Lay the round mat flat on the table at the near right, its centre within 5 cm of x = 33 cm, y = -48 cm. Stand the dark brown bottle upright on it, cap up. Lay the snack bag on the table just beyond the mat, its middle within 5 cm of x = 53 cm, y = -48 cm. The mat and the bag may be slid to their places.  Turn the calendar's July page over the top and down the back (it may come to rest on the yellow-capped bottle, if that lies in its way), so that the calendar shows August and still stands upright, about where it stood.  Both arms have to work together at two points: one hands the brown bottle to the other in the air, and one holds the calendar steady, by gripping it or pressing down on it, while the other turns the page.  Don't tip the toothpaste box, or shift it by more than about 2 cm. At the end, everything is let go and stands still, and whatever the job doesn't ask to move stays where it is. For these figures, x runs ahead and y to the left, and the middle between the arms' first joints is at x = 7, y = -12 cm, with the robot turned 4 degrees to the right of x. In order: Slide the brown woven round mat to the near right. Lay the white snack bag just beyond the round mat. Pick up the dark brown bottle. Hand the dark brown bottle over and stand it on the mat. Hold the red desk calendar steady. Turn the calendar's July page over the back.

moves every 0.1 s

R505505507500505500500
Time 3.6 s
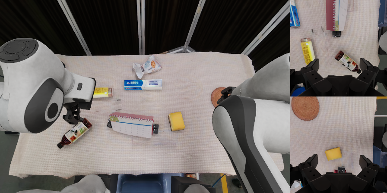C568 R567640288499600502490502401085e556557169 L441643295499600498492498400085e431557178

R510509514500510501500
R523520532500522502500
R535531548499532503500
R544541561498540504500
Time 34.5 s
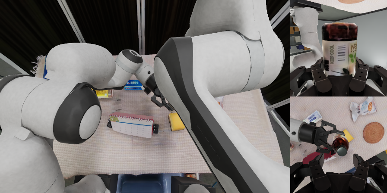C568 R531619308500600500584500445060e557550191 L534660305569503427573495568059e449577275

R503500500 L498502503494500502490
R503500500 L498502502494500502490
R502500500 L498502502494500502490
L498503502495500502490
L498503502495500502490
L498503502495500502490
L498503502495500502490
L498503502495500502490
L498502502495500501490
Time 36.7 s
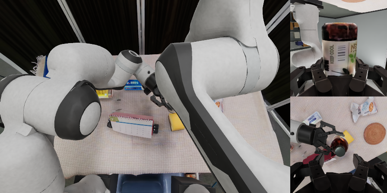C568 R532622308500600501583501445060e557550191 L533661306569499427573500569059e449579277

R500543499503500500500
R499540499
R497532501
R496525501
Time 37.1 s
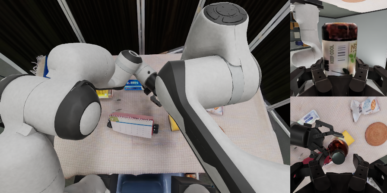C568 R533634308500600500583500445060e557550191 L533661306569499427573500569059e449579277

R496517502
R496511502
R496504500501500500460
R497500499499500500460
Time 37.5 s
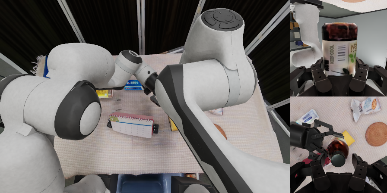C568 R533636307500600500583500445052e557550191 L533661306569499427573500569059e449579277

R497500499499500500460
R497500499499500500460
R497500500500500500462
R497501500500500500471
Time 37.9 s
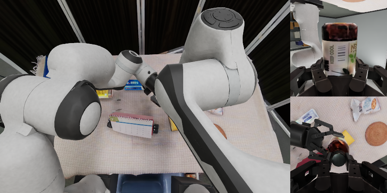C568 R532636307500600500583500445027e557550192 L534661306568499427573500568059e449579277

R497501500500500500473
R497501500500500500473
R497501500500500500473
R497501500
R497501500
R497501500
R497501500
R498501500
R498501500
R498501499
R498501499
R498501499 L500500500501500500526
L500500500501500500526
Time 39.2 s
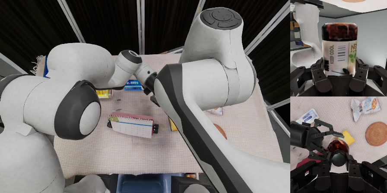C568 R532636307500600500584500445027e557550192 L533661306568499427573500568063e449579277

L500500500501500500526
L501501500501499501518
R501497501 L501503499501499501509
R502495501 L501503499
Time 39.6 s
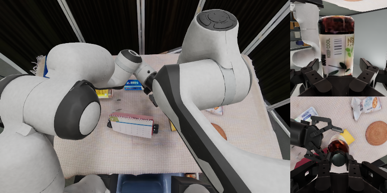C568 R531637307500600498584499446027e557550193 L533660306568499427573500568085e448579277

R502495501 L501503499
R502495501 L501503499
R502495501 L501503499
R502495501 L501503499
R502495501 L501503499
R502495501 L501503499
R502496501 L501503499
R502497501 L501503499
L494502506
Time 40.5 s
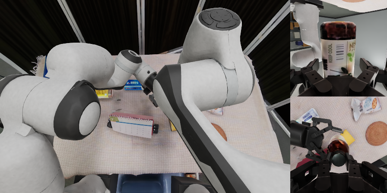C568 R532636307500600500584500445027e557550192 L533660306569499427573500569085e448579277

L488501514
L470501530
R500502500 L454501544
R500502500 L434505541506496496500
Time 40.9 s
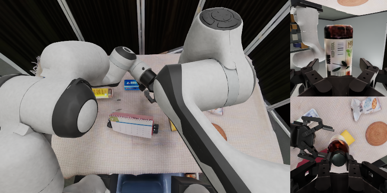C568 R532635307500600500583500445027e557550192 L528661311571502429571500571085e447579277

R500502500 L421511532511491491500
R510504496 L414518515517485487500
R519505492 L411520499521482484500
R541510483500502501490 L413521492522480488492
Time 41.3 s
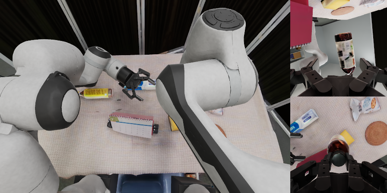C568 R534636307500600499582500443027e557550190 L500666321582505443556480580083e435577277

R561513474500502501490 L416524492523479493492
R575522466 L421528500519479505470
R580530461 L424532507514479515475
R577537457502498499490 L426533507511479522460
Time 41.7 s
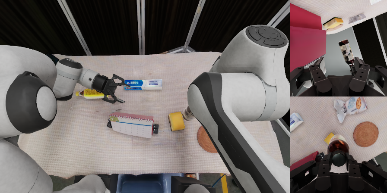C568 R555642299498600498580500440027e559552183 L475676323593517467537468587058e426571271

R573540455502497499490 L426533503509479525463
R571536452503495499490 L427526484504480522473
R571531451503494499490 L429520466500481518483
R561531456503493499490 L440519450498481515492
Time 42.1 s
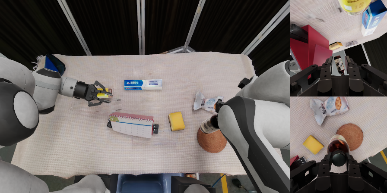C568 R578652286499600497580499441027e559555174 L452686320591540489523473593026e423565262

R551534463503494499490 L450521441497480514500
R529539476503494499490 L477527450498487509500
R513543487502495499490 L501531462499493505500
R503537495501495499490 L515528481
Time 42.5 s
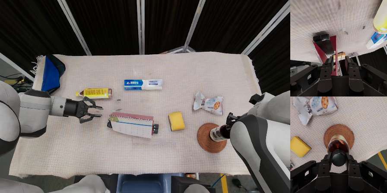C568 R587662278499600500581501442027e558556171 L443694305588548500512477597026e422560254

R501530499500496499490 L519525495
R502523501500496499490 L514518503
R504519502500496499490 L508513506
R504514501500497499490 L504510507
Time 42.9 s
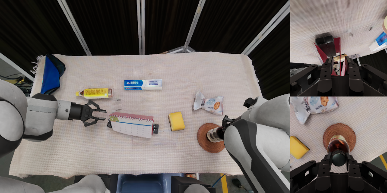C568 R587668278499600500582501443027e558555173 L447697303587549501512478597026e422560255

R504510501500497499490 L502508507
R504507501500497499490 L502507508
R504505501500497499490 L502507507
R504505500500497499490 L502507507
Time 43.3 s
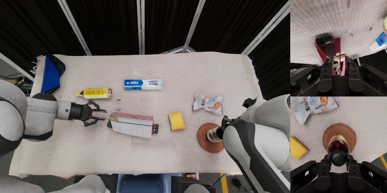C568 R587669278499600500582501443027e559555174 L447697303587549501512478597026e422560255

R504505500500497499490 L502507507
R504505500500497499490 L502507507
R504505500500497499490 L502507507
R504505500500497499490 L502507507
R503504500500497499490 L501506506
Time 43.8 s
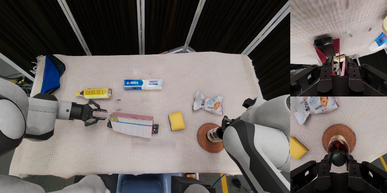C568 R587670278500600500583500444027e559555174 L447698304587549501512477597026e422561256

R502503500 L500504505
R502502500 L499502504
L499501503
L500500502
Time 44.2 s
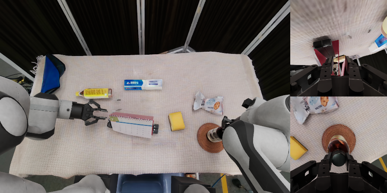C568 R588670278500600500583500445027e559555175 L447699305587549501512477597026e422562258

hold
hold
hold
R501501500499500500535
R500501499499500500535
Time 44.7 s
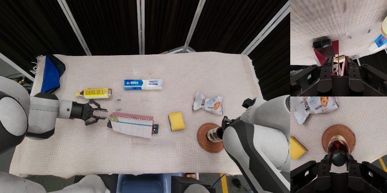C568 R588670278500600501584500445031e559555175 L447699305587549501512477597026e422562258

R500501500499500500535
R500501499499500500526
R500501499499500500518
R500501499499500500510
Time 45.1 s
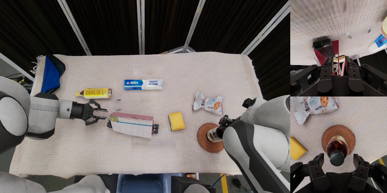C568 R588670278500600501584500445061e559555175 L447699305587549501512477596026e422562258

hold
R499501499
R499501499
R499501499
R499501499
R499501499
hold
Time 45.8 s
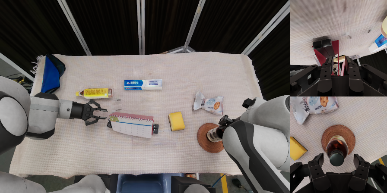C568 R588670278500600500584500445062e559554175 L447699305587549501512477597026e422562258

hold
R499490500
R499479500
R492461505500496502500
R484445511501492504500
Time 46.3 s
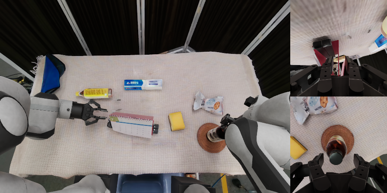C568 R589666279501600499584499446062e559555175 L447699305587549501512477597026e422562258

R464452526504480511500
R447465538506469518500
R434486540506460523500
R429501538505457524500
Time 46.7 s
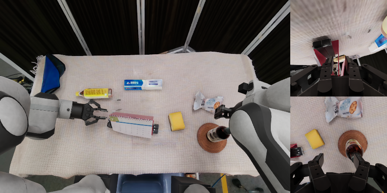C568 R575656289486599504596514475062e566555175 L447699305587548501512477596026e422562258

R431513526505457527492
R433519517505458528492
R436525503507459530486
R437528492508460531491
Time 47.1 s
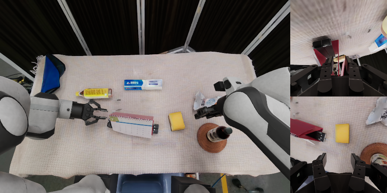C568 R556662292460591496590540518048e576553186 L447699305588548501512477596026e422562258

R435532484510462530489
R432535477510463529495
R428541473513466525500
R425545471515469521500
